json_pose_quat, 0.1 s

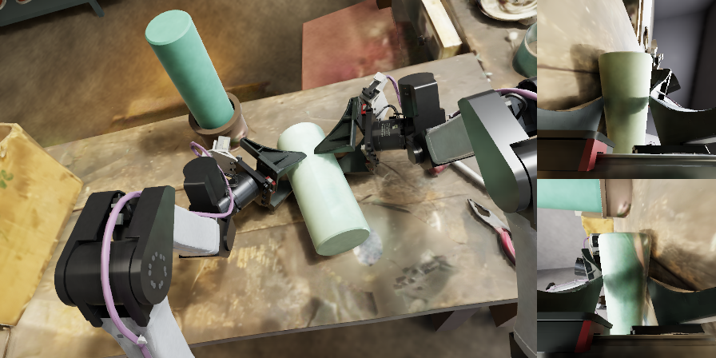R 420 -21 61, 29 92 -24, 6 -27 -96, 87. L 406 50 62, 65 -71 -27, 6 -31 95, 87. Camera 2 -5 701, 52 14 -84, -9 -97 -22
{"right": {"position": [0.420, -0.021, 0.061], "rotation": [0.600, -0.786, 0.067, -0.136], "gripper": 0.087}, "left": {"position": [0.406, 0.050, 0.062], "rotation": [0.543, 0.764, 0.228, 0.264], "gripper": 0.087}}

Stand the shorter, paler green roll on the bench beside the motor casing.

{"right": {"position": [0.424, -0.001, 0.099], "rotation": [0.625, -0.763, 0.002, -0.166]}, "left": {"position": [0.417, 0.034, 0.102], "rotation": [0.573, 0.746, 0.162, 0.297]}}
